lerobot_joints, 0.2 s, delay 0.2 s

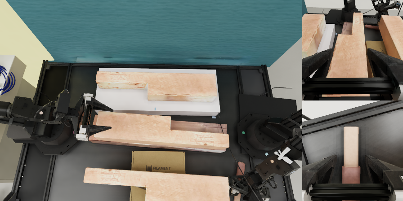R joints 61 -9 62 41 14 -57, -250 -322 19, -45 12 -89, 26 96 0, 47. L joints -1 -53 71 -2 -10 0, -2 177 258, -2 -99 -15, -100 1 5, 56. Camera -182 29 915, 35 1 -94, 2 -100 0
{"right_j1.pos": 61.2, "right_j2.pos": -8.7, "right_j3.pos": 62.2, "right_j4.pos": 41.3, "right_j5.pos": 14.5, "right_j6.pos": -56.8, "right_grip.pos": 83, "left_j1.pos": -1.2, "left_j2.pos": -53.3, "left_j3.pos": 71.3, "left_j4.pos": -2.2, "left_j5.pos": -9.8, "left_j6.pos": 0.4, "left_grip.pos": 100}

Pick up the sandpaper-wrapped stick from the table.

{"right_j1.pos": 61.4, "right_j2.pos": -8.0, "right_j3.pos": 62.3, "right_j4.pos": 42.7, "right_j5.pos": 13.8, "right_j6.pos": -57.9, "right_grip.pos": 82, "left_j1.pos": -1.2, "left_j2.pos": -53.3, "left_j3.pos": 71.3, "left_j4.pos": -2.2, "left_j5.pos": -9.8, "left_j6.pos": 0.4, "left_grip.pos": 100}
